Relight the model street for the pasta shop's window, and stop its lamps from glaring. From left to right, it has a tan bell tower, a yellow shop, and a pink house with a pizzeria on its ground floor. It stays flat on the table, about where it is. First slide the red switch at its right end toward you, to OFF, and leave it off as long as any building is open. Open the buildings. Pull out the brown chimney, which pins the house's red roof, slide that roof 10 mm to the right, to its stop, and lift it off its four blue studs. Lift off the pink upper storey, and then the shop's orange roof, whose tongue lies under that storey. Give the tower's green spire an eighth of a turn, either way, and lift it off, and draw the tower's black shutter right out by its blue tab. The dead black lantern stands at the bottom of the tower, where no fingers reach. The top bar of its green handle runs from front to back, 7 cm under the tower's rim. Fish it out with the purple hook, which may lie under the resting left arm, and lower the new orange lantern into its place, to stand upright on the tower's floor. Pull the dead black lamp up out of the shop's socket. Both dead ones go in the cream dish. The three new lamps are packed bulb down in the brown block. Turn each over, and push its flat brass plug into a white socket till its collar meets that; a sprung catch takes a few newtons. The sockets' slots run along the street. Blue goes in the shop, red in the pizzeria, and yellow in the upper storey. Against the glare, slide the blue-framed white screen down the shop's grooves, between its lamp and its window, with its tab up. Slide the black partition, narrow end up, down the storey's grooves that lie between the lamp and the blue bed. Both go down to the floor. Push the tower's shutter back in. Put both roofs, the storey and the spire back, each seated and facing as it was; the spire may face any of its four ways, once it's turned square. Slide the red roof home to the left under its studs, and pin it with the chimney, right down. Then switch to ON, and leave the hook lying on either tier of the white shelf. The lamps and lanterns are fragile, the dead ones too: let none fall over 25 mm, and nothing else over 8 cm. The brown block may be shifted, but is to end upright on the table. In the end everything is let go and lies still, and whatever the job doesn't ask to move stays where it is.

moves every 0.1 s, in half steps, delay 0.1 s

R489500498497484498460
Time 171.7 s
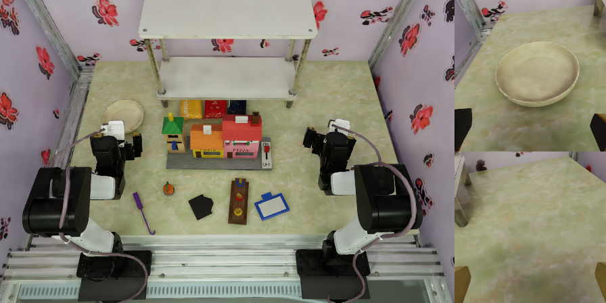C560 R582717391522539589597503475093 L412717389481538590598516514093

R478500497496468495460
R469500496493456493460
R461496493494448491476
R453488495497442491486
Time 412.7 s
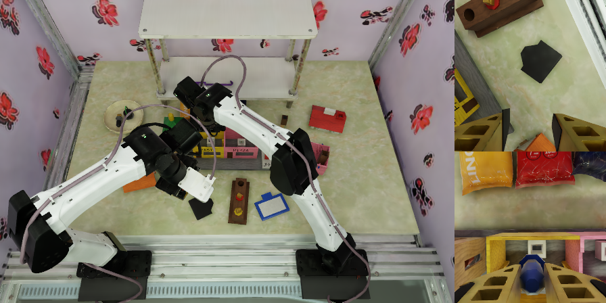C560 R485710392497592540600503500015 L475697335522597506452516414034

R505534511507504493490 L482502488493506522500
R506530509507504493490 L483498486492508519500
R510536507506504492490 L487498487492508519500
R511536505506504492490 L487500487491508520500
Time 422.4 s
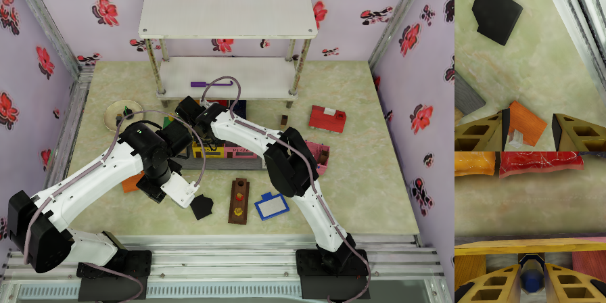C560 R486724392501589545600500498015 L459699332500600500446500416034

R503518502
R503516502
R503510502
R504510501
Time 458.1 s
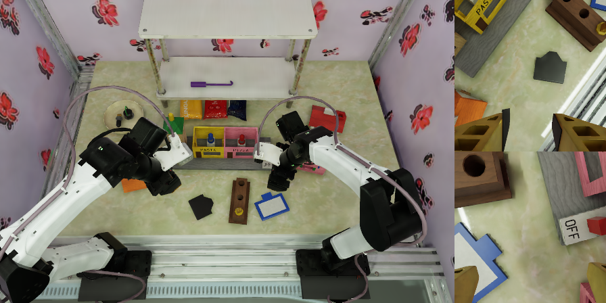C560 R535720357471595512525495597081 L464689338534591524559500419034

R520506424490434508500
R511500437490450508500
R509500441490454508500
R506498441489456509500
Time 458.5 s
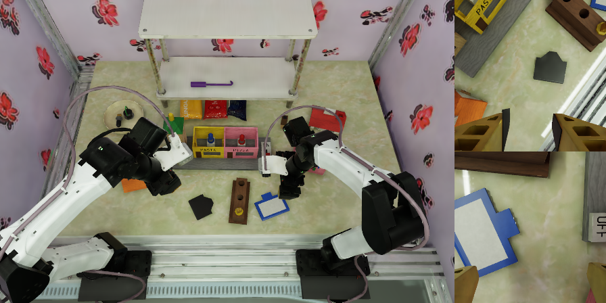C560 R539723350470595503497496600081 L464689338534591524559500419034

R510500439489458509500
R506496448489468509500
R505494450489472509500
R503492453489474509500
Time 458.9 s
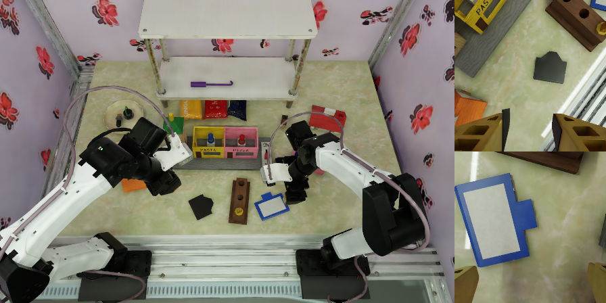C560 R541724346471596499481496598081 L464689338534591524559500419034

R504494452486474510500
R503496449486474510500
R504496447486476510500
R503496449484478509500
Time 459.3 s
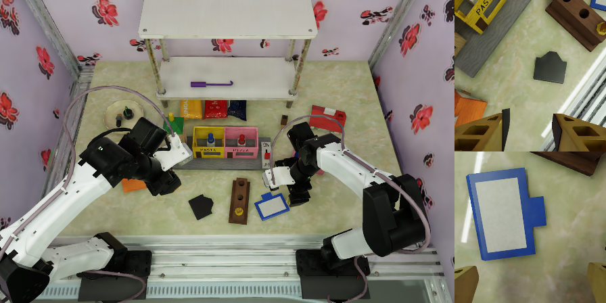C560 R543725344471596496471495596081 L464689338534591524559500419034

R501492455486482510500
R497488462486488510500
R496488463486492510500
R494488462486494510500
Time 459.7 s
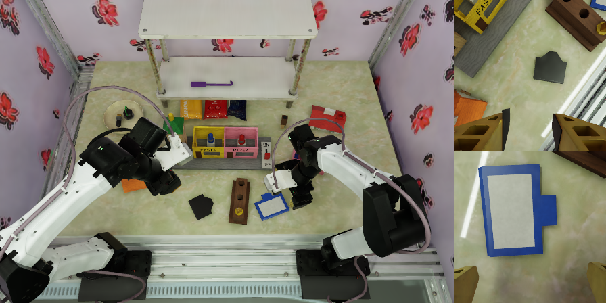C560 R544726343472596494466496594081 L464689338534591524559500419034

R494488462486494510500
R495490468487496508500
R498494474488498507500
R498498482491498503500
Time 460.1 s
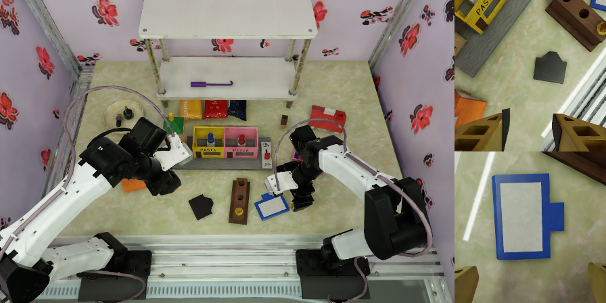C560 R543724341469595491464497593081 L464689338534591524559500419034

R500498490
R501500496
hold
hold
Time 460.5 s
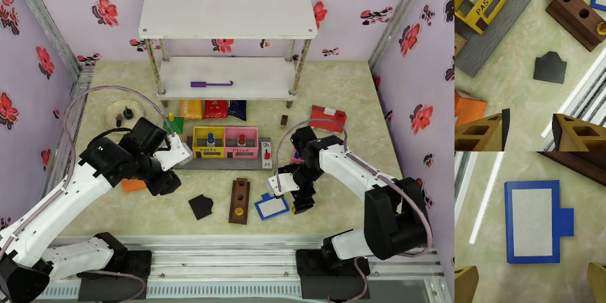C560 R543724338468594487463500593081 L464689338534591524559500419034

hold
R499500504
R499500504
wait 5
R499500504
hold
hold
hold
hold
R499522504503502499500
R500540507
R500544507
R501550503
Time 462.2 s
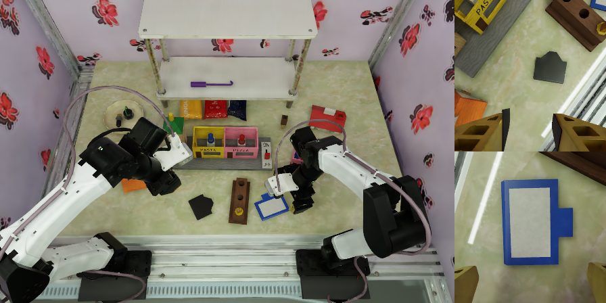C560 R543726338468594487463500593081 L464689338534591524559500419034

R501546503
R501542503
R502536504
R502532504
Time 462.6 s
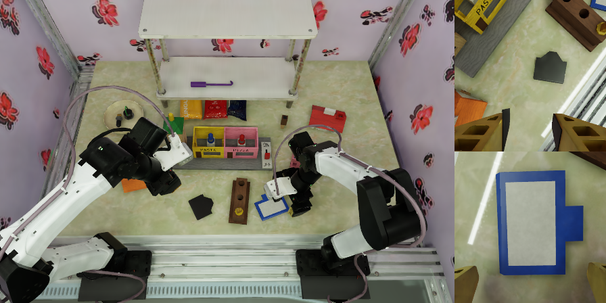C560 R543732338468594487463500593081 L464689338534591524559500419034

R502530501
R504532498
R504532498
R504530498
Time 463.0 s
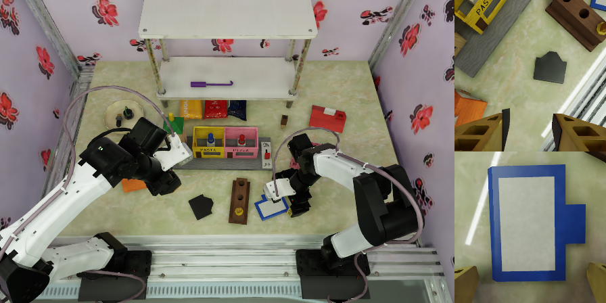C560 R543735339467594487463500593081 L464689338534591524559500419034

R502522497
R502516497
R502514497
R505514496
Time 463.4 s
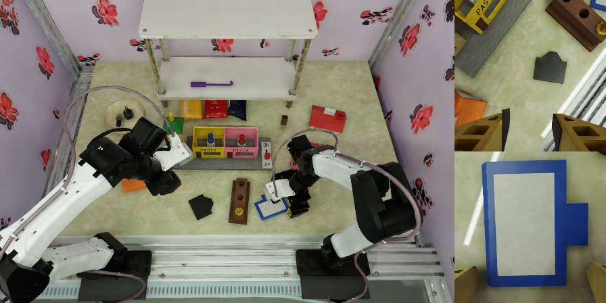C560 R542736339467594488463499593081 L464689338534591524559500419034

R506514495
R504510493
R502506497
hold
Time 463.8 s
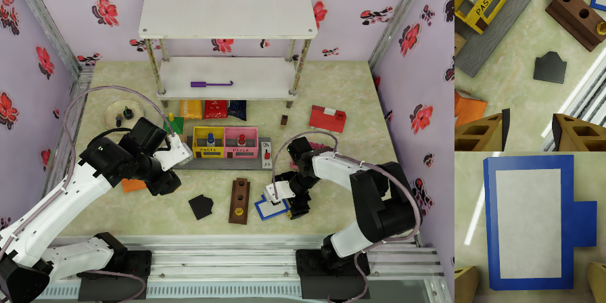C560 R543738339468594488463499593081 L464689338534591524559500419034

hold
R500502500500502500460
R500502500500502500460
R502502501501500498460
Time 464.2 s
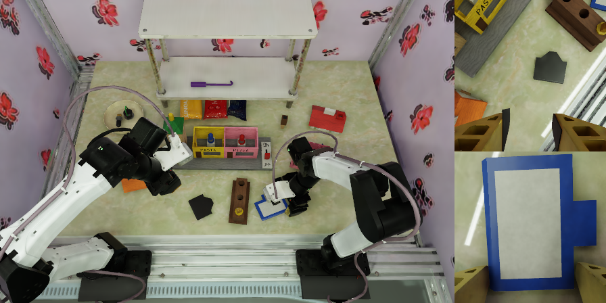C560 R543738339468594488464500593062 L464689338534591524559500419034

R502502501501500498460
R502502501500500500460
R502502501500500500460
hold
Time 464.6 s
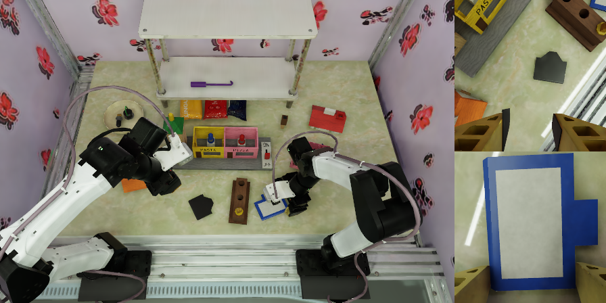C560 R543738339468594488464500593061 L464689338534591524559500419034

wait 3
R501478498 L524498514492502497500
R502452497 L549496528483506496500
R498424496506498502490 L570494540475508495500
R493398500513496506490 L577494540468510493500
R489398502516496508490 L562494526471508493500
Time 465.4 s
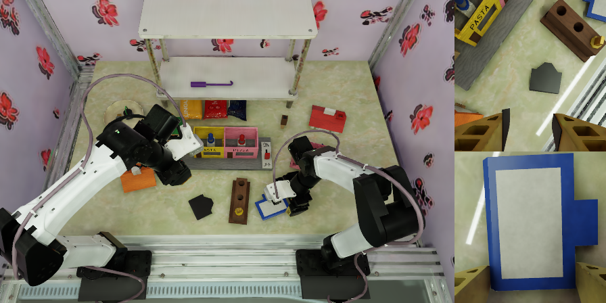C560 R543734339468594490464498593061 L472689344535592517557493418034

R488400497518496512490 L560494519468508493500
R487404491520494513490 L559496513465510495500
R484410492522494515490 L551498510466510496500
R473404501528492519490 L551502510465510498500
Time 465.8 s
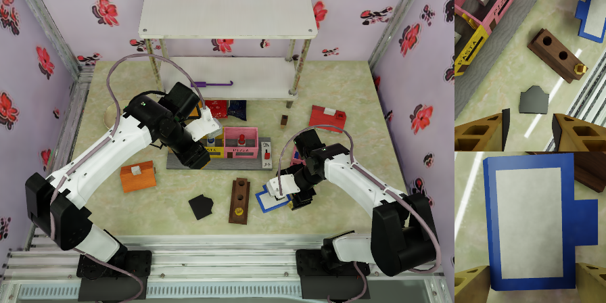C560 R543723340465594499464487592061 L483687351540591507554482417034

R463402504533490522490 L550504505462512499500
R449406511540490527490 L532502495470510501500
R438410521545490530490 L510508482476508503500
R424426530548492533490 L489510466481506506500
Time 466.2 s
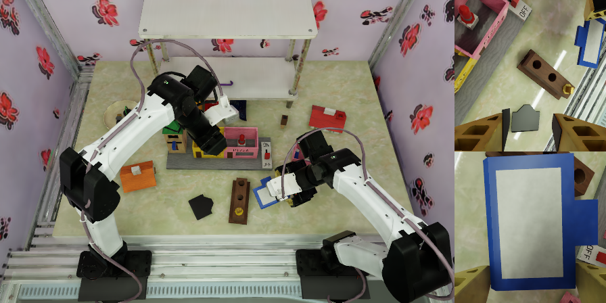C560 R539712340458590514462468587061 L494686358544590495550471418034

R415440539550494534490 L487506469485506504500
R410456543550494534490 L490504476488504504500
R409458552554498534490 L490504479489504505500
R405452561557500537490 L491504482492504504500
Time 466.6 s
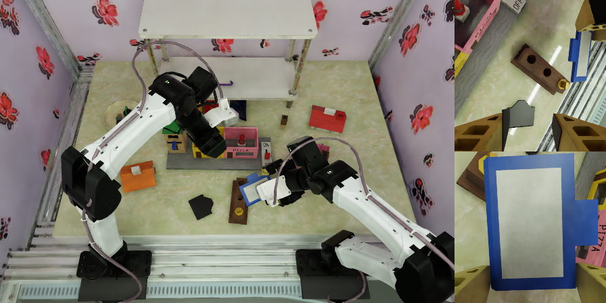C560 R529709342448582525461452578061 L494687357544590491549468419034

R408444564559500538490 L493504488495502504500
R425438560550502534490 L497504493
R435438557546502531490 L499504497
R441440552545502530490
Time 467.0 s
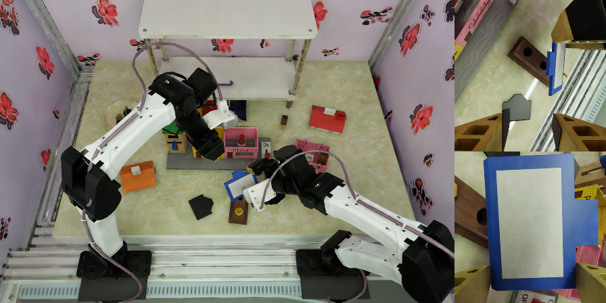C560 R517710347439569539465432565061 L492687354542590488549466420034

R445444542541500528490
R451446537536500525490
R456440536540500527490
R459440532541500528490
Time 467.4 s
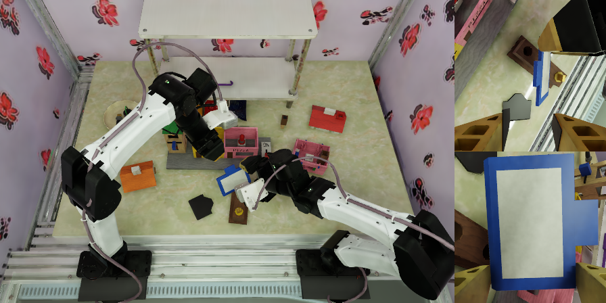C560 R512710350435560546469423556061 L492687354542590487549466420034

R463444530541498528490
R465442527538498526490
R464436529544496528490
R463432526549494528490
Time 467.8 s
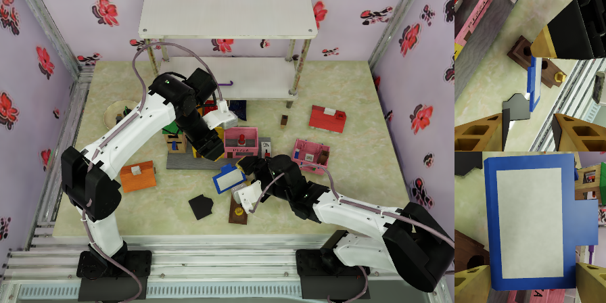C560 R509711351431551551474416548061 L492687354542590487549466420034

R470436523544496525490
R474432521536498522490
R477426520530498520490
R480432518525498517490
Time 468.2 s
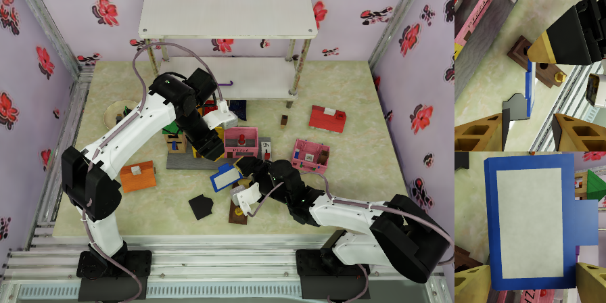C560 R507710353428542555478411539061 L492687354542590487549466420034

R484444513522498515490
R485448512518498512490
R488454511517498511490
R490464508512500508490
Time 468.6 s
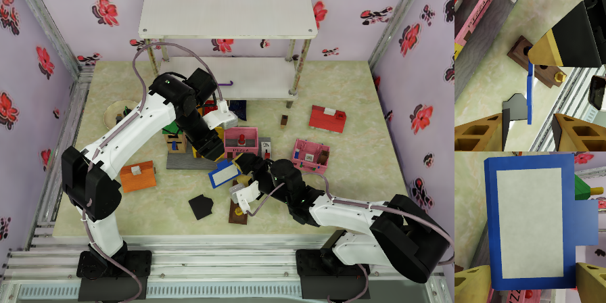C560 R506707354426536557481408534061 L492687354542590487549466420034

R491470506510500507490
R494478505507500504490
R497482505
R497486505
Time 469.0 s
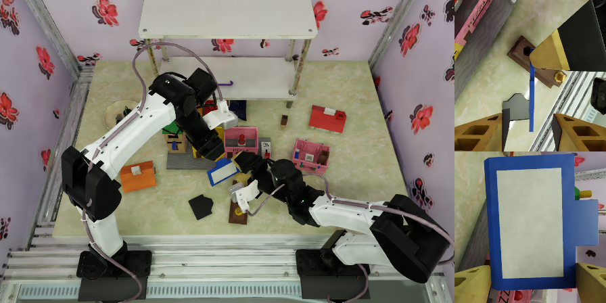C560 R505704354425532557482406530061 L492687354542590487549466420034

R498488503
R501492503
hold
hold
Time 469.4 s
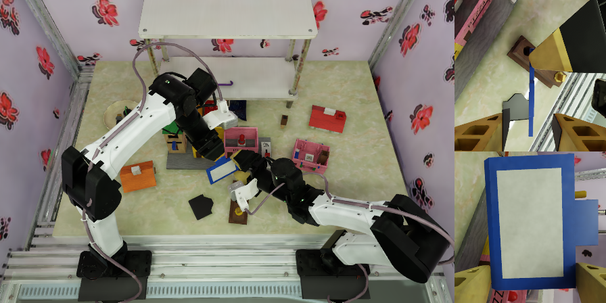C560 R504703355425531558483406529061 L492687354542590487549466420034

hold
hold
hold
R501504498
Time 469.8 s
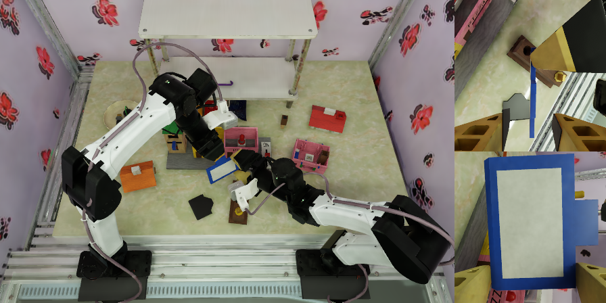C560 R504702355424530558484405528061 L492687354542590487549466420034

R501506498
R501506498 L507512497
R501506498 L512524493503502499500
R501506498 L513524495
R501506498 L520516499507502497500
